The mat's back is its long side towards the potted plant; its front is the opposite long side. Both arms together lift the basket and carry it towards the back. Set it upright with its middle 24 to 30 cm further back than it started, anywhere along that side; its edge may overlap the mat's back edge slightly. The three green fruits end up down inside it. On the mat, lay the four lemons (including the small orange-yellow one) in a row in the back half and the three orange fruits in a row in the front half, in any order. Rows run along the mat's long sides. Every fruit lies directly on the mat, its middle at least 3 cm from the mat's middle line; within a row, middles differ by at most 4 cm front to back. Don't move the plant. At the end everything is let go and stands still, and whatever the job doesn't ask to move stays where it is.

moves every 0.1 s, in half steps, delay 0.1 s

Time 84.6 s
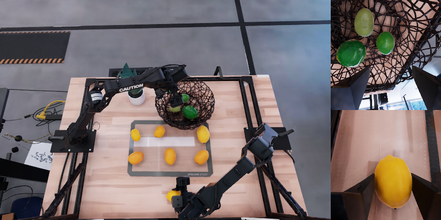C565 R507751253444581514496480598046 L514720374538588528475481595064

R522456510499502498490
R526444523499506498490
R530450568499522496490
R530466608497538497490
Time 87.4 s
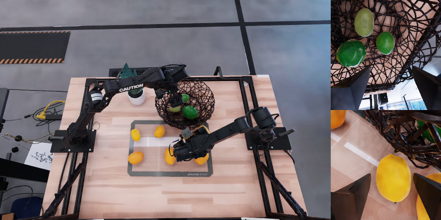C565 R526748324486581556584480551060 L514720374538588528475481595064

R510432459500498500500
R510430465500508500500
R508448479498510501500
R505466488
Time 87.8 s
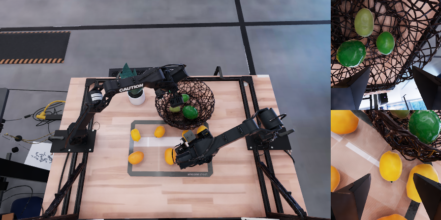C565 R528735316486581557584479550060 L514720374538588528475481595064

R501486496
R499494498
hold
hold
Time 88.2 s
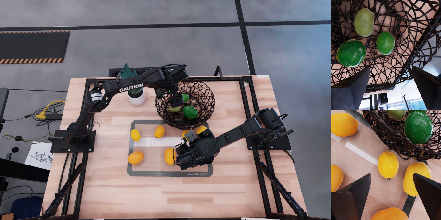C565 R529732316487581557584479549060 L514720374538588528475481595064

hold
hold
hold
hold
